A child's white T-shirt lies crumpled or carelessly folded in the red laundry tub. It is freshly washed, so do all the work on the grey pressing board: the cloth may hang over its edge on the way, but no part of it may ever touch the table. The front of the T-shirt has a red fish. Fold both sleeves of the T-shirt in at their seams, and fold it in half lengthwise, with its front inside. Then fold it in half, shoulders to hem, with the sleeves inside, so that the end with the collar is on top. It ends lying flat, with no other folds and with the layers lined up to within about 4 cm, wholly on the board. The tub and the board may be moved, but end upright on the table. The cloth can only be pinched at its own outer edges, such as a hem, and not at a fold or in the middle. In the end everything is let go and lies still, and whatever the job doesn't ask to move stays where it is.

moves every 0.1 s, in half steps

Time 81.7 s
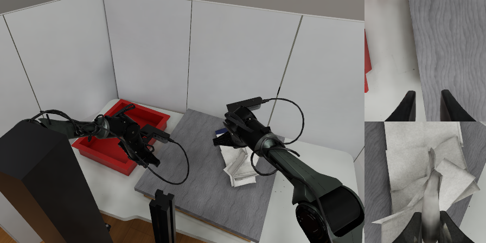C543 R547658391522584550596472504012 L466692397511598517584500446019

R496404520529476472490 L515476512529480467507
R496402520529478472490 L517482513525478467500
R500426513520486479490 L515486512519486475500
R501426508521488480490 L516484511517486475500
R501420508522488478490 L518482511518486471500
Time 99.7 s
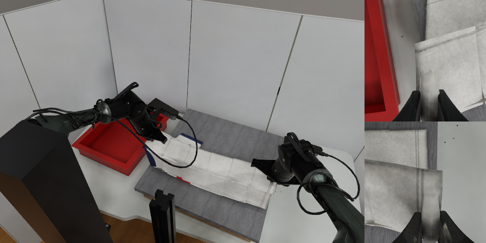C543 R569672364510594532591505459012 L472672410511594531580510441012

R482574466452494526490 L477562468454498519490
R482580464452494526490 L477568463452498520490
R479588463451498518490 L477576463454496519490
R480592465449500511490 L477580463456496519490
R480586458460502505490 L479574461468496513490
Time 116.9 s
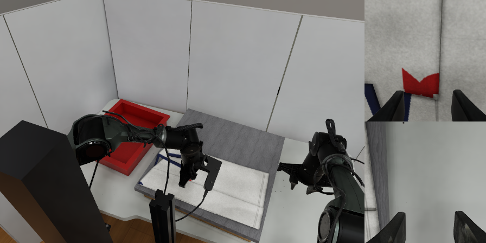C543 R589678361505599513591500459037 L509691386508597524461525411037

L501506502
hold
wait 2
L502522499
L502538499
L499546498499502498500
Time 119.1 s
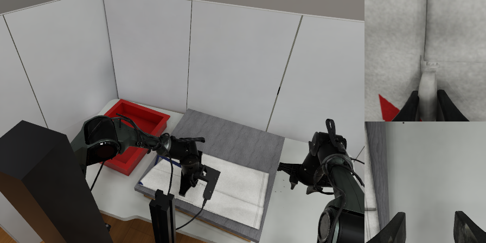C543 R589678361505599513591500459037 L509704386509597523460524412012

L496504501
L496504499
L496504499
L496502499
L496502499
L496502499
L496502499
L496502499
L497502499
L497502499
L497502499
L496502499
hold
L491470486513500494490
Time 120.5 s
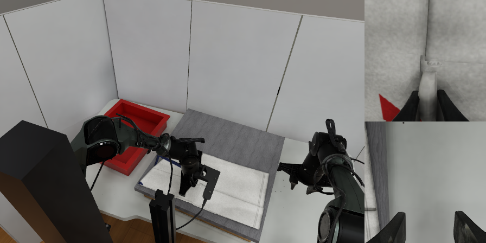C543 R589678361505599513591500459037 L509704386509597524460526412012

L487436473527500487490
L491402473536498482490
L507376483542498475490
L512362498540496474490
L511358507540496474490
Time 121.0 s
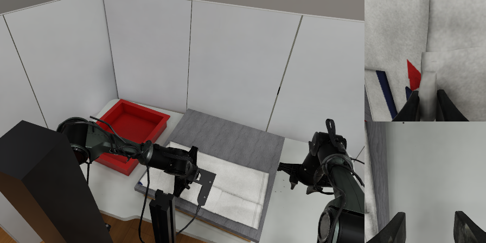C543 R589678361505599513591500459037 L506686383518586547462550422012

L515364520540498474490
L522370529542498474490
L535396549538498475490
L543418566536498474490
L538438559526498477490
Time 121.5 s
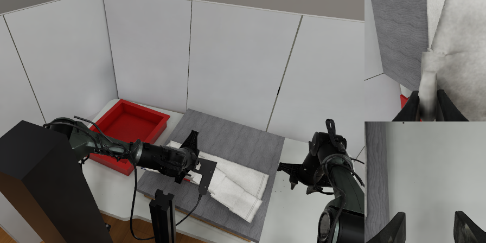C543 R589678361505599513591500459037 L509669391526568568468573439012

L541472560518498479490
L548500562511500484490
L548514562510500484490
L547524560502502487490
L546530556496502489490
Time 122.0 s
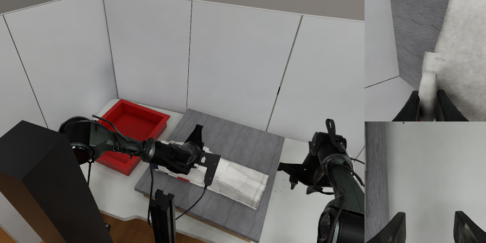C543 R589678361505599513591500459037 L514675404528562573470578445012

L544532551491500490490
L543538549485500494490
L543542547480500498490
L538538540480500498490
L537536534475500500490
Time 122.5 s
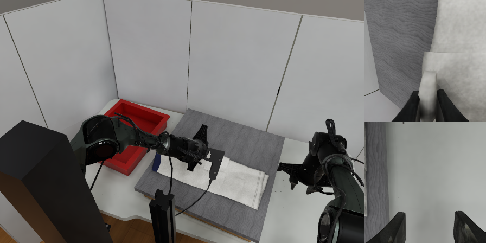C543 R589678361505599513591500459037 L518688414524571566468570436012

L533532531471500501490
L535528529468502504490
L532526525468502504490
L527510517477500501490
L521506512477500501490
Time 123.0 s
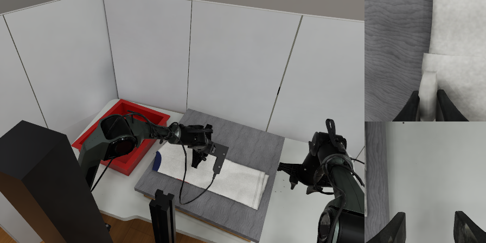C543 R589678361505599513591500459037 L521698419518585550463553424012

L520504515479498501490
L521504512479500501490
L519500513481498500490
L518498511482498502490
L520496508482498502490
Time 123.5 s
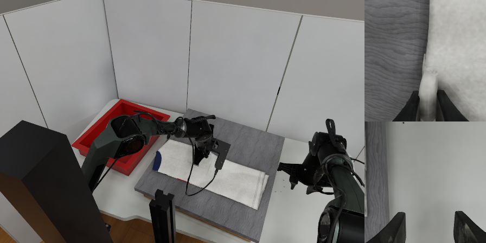C543 R589678361505599513591500459037 L522702420513591538460540418012

L517496507482498502490
L515498508480498502490
L515496506484498501490
L511494501489500499490
L510494499495500497490
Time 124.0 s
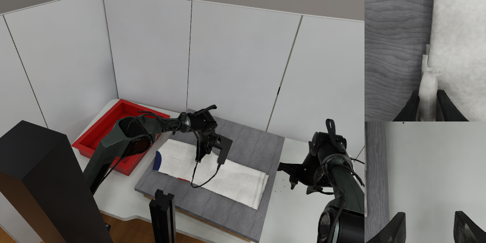C543 R589678361505599513591500459037 L523703422509595529460530413012

L510494499
L510492499
L510492499
L508494499
L509494501
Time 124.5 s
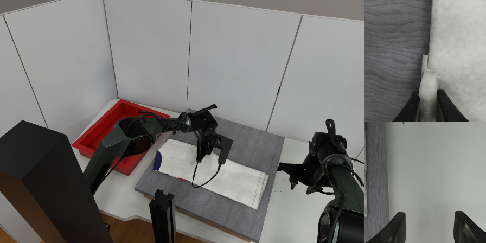C543 R589678361505599513591500459037 L524703421509596527460529413012

L507494502
L504494501
L503494501
L501494502
L501494502
L500496500
L500496500
L500496500
L500496500
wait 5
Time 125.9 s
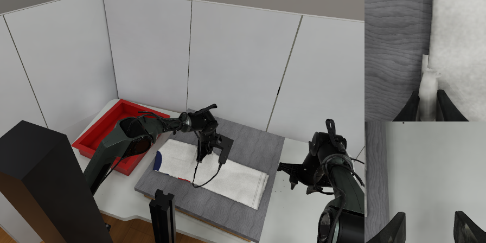C543 R589678361505599513591500459037 L524703421509596527460529413012

hold
hold
hold
hold
hold
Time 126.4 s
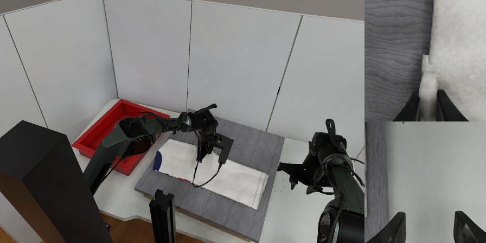C543 R589678361505599513591500459037 L524703421510596527460529413012

hold
hold
hold
hold
L500498500500500500514
L500498500500500500514
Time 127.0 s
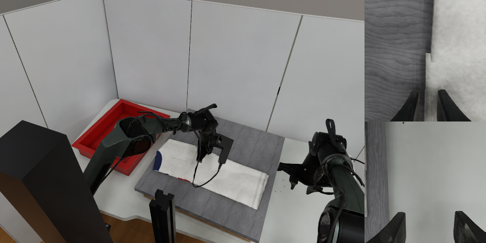C543 R589678361505599513591500459037 L524703421510596527460529413014

L500468500500500500522
L499440498500500500513
L499430498499500498506
R472504511503498501500 L488428496499498498500
R444508521505494503500 L474432492499494498500
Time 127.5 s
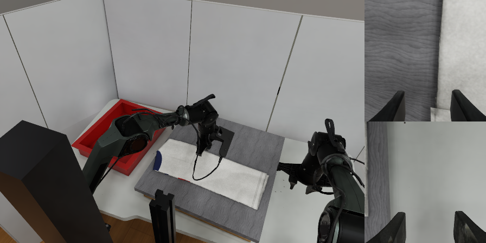C543 R587678362505599513591501460037 L523692421510596527461529413036

R423510529505494503500 L463436489498492501500
R444512521 L470458491498494501500
R441514519503496501500 L453476492496490501500
R434514522504496501500 L434488492496486501500
R420516526505494503500 L420488495496482501500
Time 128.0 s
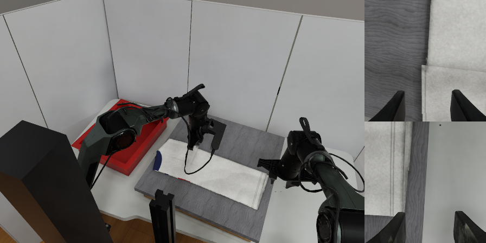C543 R574679367503599517593503464037 L513683419507596526465527410036

R443514519 L447490499497486499500
R444514521503496501500 L449492504499484498500
R434512524504494501500 L441494505499482498500
R421512530507494502500 L427494501499480498500
R443506525507496502500 L449494504499486498500
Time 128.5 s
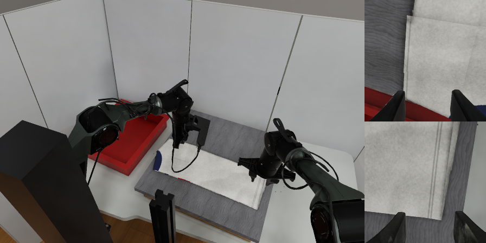C543 R560682371502598518594505467037 L498680419503597525475525406036

R442504528507496502500 L447494505499486496500
R432506531507496502500 L439496505499484496500
R419508535507494502500 L427498503499482496500
R441506526507496502500 L449498504499486498500
R441506526507496502500 L449498504499486498500
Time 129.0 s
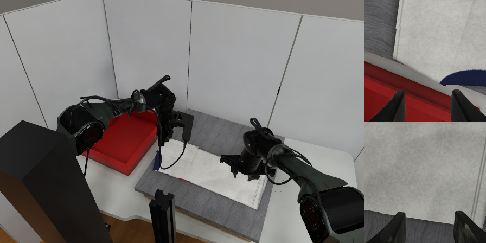C543 R548684377500598521595506470037 L485679419500597524485523404036

R433506528507496502500 L440500503499484498500
R418506533508494504500 L425500502499480496500
R440504524506496504500 L447500505499486496500
R440504524505494503500 L447500507499486498500
R431506527507494502500 L441500505499486498500
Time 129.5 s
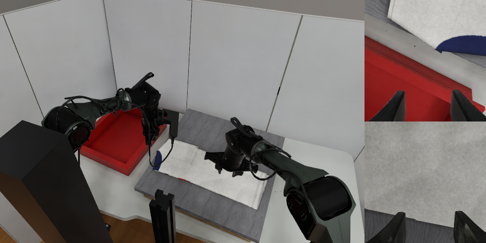C543 R535686382498597524596508474037 L471678419498598522496522403036

R418508531508494504500 L427502503497484499500
R440506522507496502500 L447502505499488498500
R439504524506496504500 L447502505499488498500
R431506527506494504500 L438502504499486498500
R418506531508492504500 L425502504497484499500
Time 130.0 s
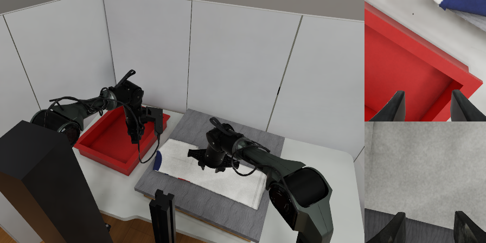C543 R521688387495596527597511478037 L457677419496598520507520402036

R437504521505494503500 L447502505499490498500
R437504521505496503500 L447504505499490498500
R431504527508496504500 L438504504497486499500
R419508529508494504500 L423504504497484497500
R441506519505494503500 L444504504499488498500
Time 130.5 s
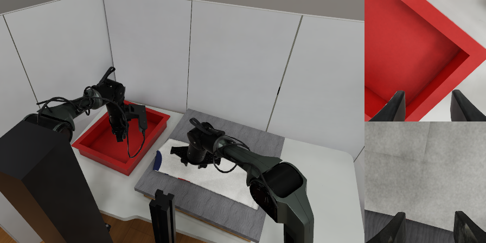C543 R507690393492595530597514482037 L443677420495598518518519403036

R440506517505494503500 L446504501497490499500
R434504522505494503500 L437504502497488499500
R420506526505494503500 L423504502497484499500
R442504515 L446504501497488499500
R443506512502496499500 L445504499497488499500
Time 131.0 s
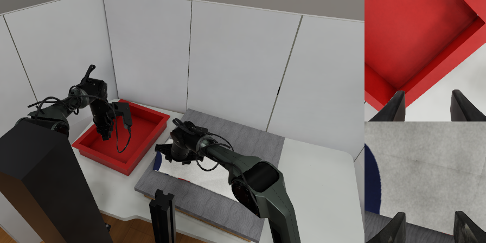C543 R494692398489594533598517486037 L429676421494598517527518405036

R438506516503496501500 L437506500496486499500
R429508521503494501500 L429506500495486497500
R445506512 L445504499497490499500
R456506508500496500500 L454504500496492499500
R462502506 L458504501496492499500
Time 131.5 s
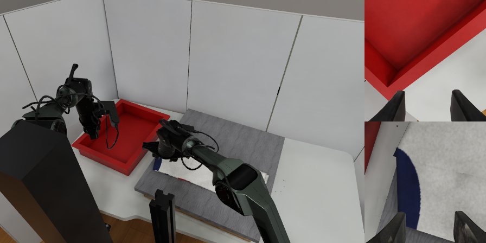C543 R483694403487593535598518488037 L418676421493599515535517408036

R464502506500496500500 L461504502497492497500
R468502500 L466506505497492499500
R472502499500496500500 L474506504497494499500
R478500497 L480506504496496499500
R480500496 L481506506496496499500
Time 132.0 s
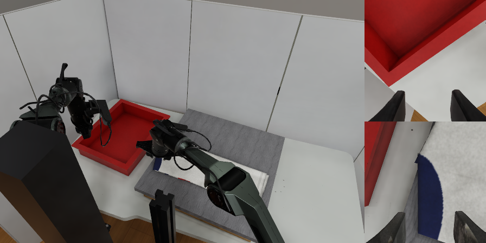C543 R477695406486592536598519489037 L411676421492599514540516410036

R482498496500496500500 L483506506
R480498496 L482508504497496499500
R480500496 L484508503
R485500494 L489508506
R491498490 L496506506
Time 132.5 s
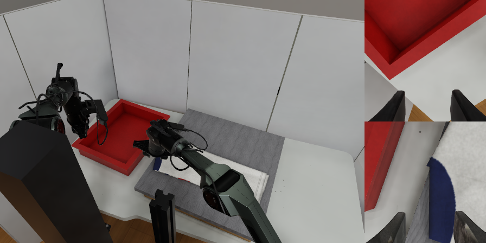C543 R474695407485592536598520490037 L408676420492599514542516411036

R495498491 L500506506
R495496491 L500506506
R495496491 L500506506
R495496491 L500506506
R495498491 L499506504
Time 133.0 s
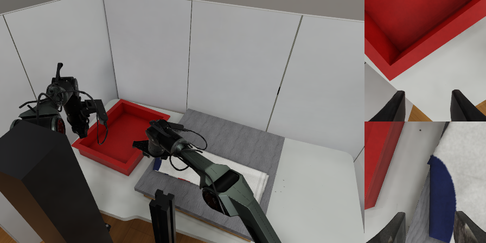C543 R474695406486592536598519491037 L407677421493599513542515410036

R496498495 L501504502
hold
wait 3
R498518501501500497500
R497534503
R497544503501500496500
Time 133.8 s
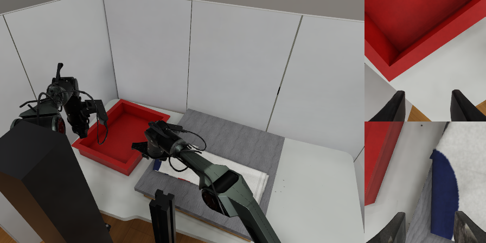C543 R473696405486593535598519491038 L407677421493599513542514410036

R496548506
R497542505503500495500
R498532507
R498526507
R500526506
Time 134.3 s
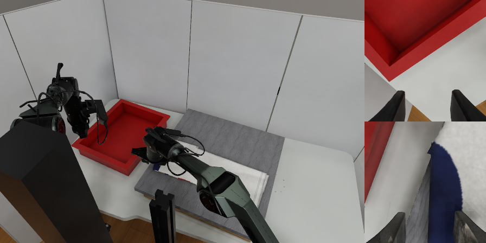C543 R473703405488593535598516492038 L407677421493599513542514410036

R500526506
R500528506
R500524506
R501522504502502499462
R503522503499502498462
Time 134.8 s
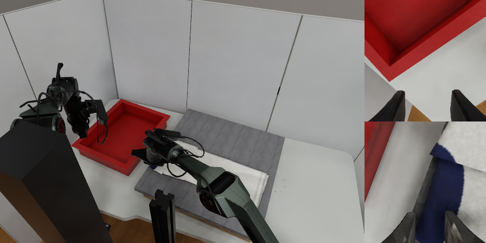C543 R472705405487592536598517493018 L407677421493599513542514410036

R503520501499502498478
R507520502499502498488
R507518502499502498488
R507518502499502498488
R507518502
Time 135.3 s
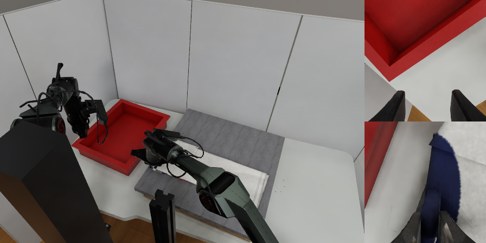C543 R472705406487592537598517492013 L407677421493599513542514410036

R508516499
R508516499
R506516498
R506514498
R506514498
R506514498
R505512496
R503512497
R475504508504500507490
R447496519511500515490
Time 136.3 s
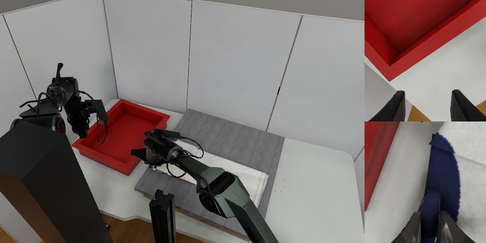C543 R471705407485591538598519492013 L407677421493599513542514410036

R435492528515500520490
R427480526518498523490
R423468521521496527490
R450448508516496524490
R475422500516498524490
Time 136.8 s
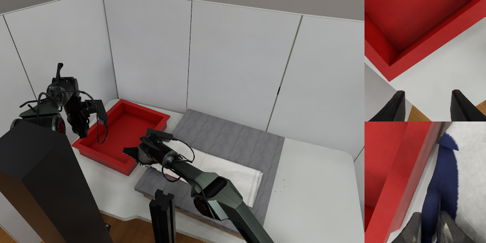C543 R461707411475586545595531494013 L407677421493599513542514410036

R512396492513498521490
R534376487515500520490
R552358485513500521490
R564348483512500523490
R568338484510500530490
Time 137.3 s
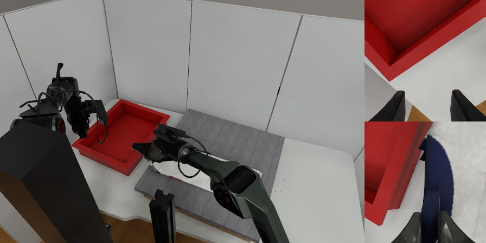C543 R470694405471584546593536494013 L407677421493599513542514410036

R564334483510498537490
R563338479512498542490
R564342477514500548490
R564362477515500546490
R563382479518502542490
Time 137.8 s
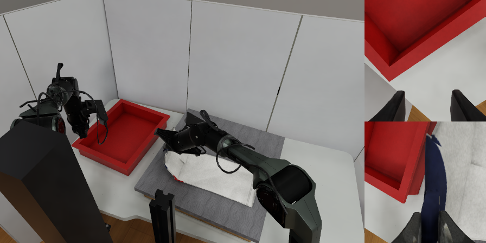C543 R487671398451574546581558492012 L407677421493599513542514410036

R548404486519502532490
R548410486518502530490
R556412484520502529490
R543420490519502525490
R549422490521504525490
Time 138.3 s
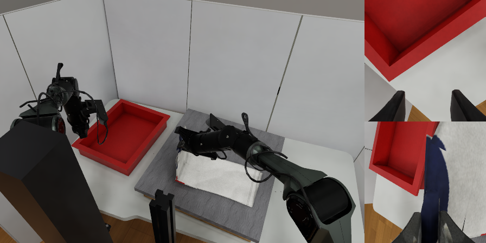C543 R498664392441565548571570493012 L407677421493599513542514410036

R558422485519504525490
R549428488520504521490
R554434486520504521490
R560442478518502522490
R559446474515500520490
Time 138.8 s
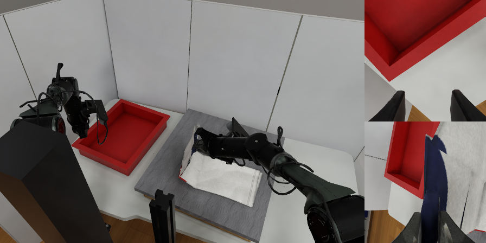C543 R511661389436555554561579493012 L407677421493599513542514410036

R561454474517500520490
R561464469517498520490
R563472469516498518490
R562478471516498516490
R562484471517498513490
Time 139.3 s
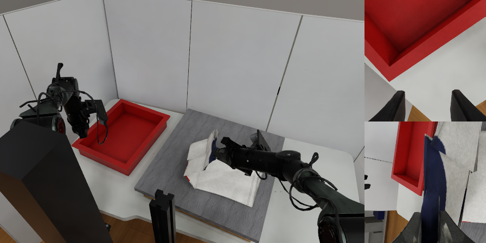C543 R526663383432548556553585492012 L407677421493599513542514410036

R562488471517498513490
R540478481518498509490
R539484483517498507490
R544494481516498503490
R556506477516498503490
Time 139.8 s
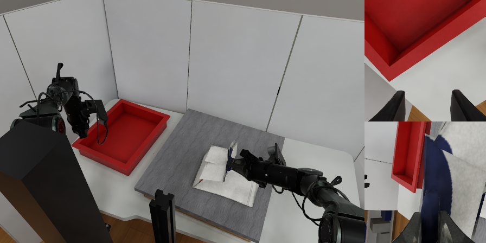C543 R537669377431543558548587492012 L407677421493599513542514410036

R535496486515498501490
R534504489513498500490
R538514487513500500490
R549528484511502501490
R533514491511500501490
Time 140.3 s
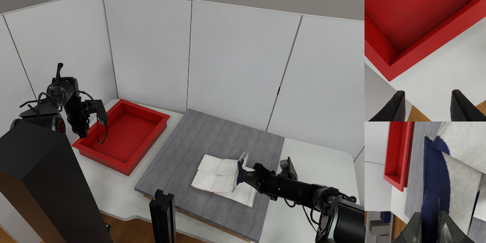C543 R547678372432543559547588491012 L407677421493599513542514410036

R530510494513500500490
R530510496512500498490
R530514494511500496490
R521502499509498497490
R517498501509498497490
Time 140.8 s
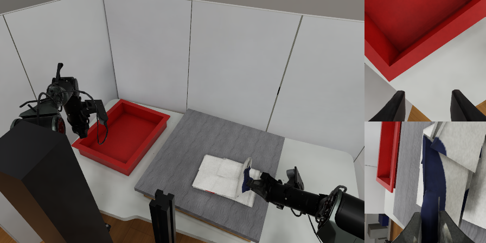C543 R552684370433543560547588490012 L407677421493599513542514410036

R515498501509498497490
R513498502509498497490
R511498503509498497490
R509496503509498497490
R509494503509498497490
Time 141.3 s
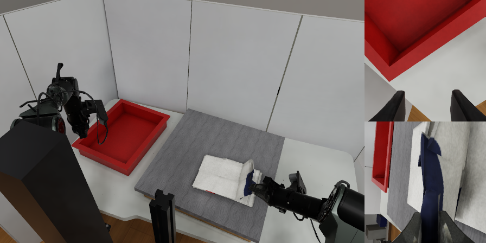C543 R555688369434544560548587489012 L407677421493599513542514410036

R510494505509498497490
R512494504509498497490
R508490506509498497490
R504484507511496496490
R503482508509496497490
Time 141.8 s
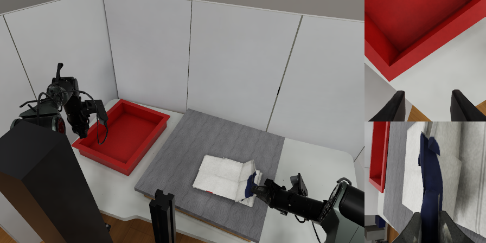C543 R556690368434544561548587488012 L407677421493599513542514410036

R503482508509498497490
R503482508509498497490
R503480508509498497490
R503482508509498497490
R503484508508498497490
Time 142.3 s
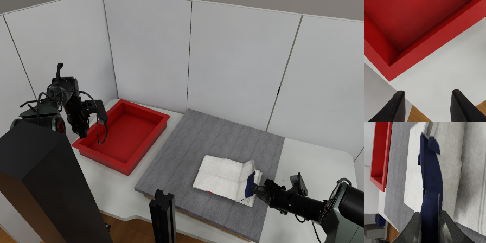C543 R556689368433544561548587491012 L407677421493599513542514410036

R503488508506500498490
R504492505
R503496503
R501498504
hold
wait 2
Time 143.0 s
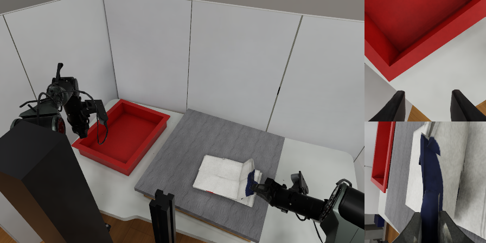C543 R556688369434543561549587492012 L407677421493599513542514410036

R508500497500500500514
R515502495500500500514
R530474488496500489522
R537446479492500477513
R543434471489502466506
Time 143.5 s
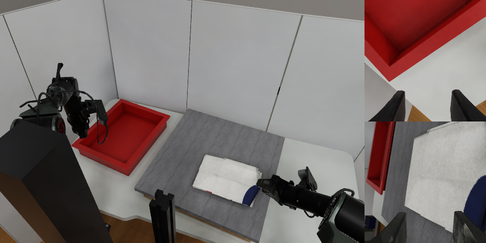C543 R561681368438548562556582493036 L407677421493599513542514410036

R547436463484502459500
R546446455485504454500
R544454448487506454500
R531472452490506463500
R519488462494506475500
